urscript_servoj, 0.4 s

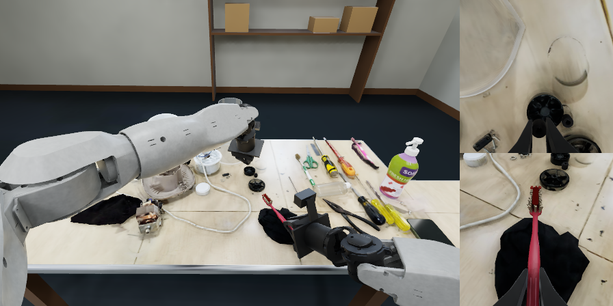R joints -53 -62 78 129 -84 -20 -41, 523 -91 46, 75 40 -53, 47 -88 0, 10. L joints 86 22 -94 -67 131 53 -46, 778 0 54, 32 -12 -94, -34 -94 1, 12. Torso joints -520. Base. Camera 153 60 537, 81 0 -58, 0 -100 0
servoj([-0.9312, -1.0837, 1.3596, 2.2576, -1.4685, -0.3431, -0.7223]) # right
rq_move(226) # right
servoj([1.5038, 0.3758, -1.6397, -1.1624, 2.2925, 0.9334, -0.7984]) # left
rq_move(221) # left
set_torso([-0.520])
set_base([0.000, 0.000, 0.0000])

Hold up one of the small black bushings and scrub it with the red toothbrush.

servoj([-0.9299, -1.0837, 1.3596, 2.2570, -1.4685, -0.3473, -0.7223]) # right
rq_move(255) # right
servoj([1.4902, 0.3684, -1.6442, -1.1516, 2.2709, 0.9278, -0.7826]) # left
rq_move(255) # left
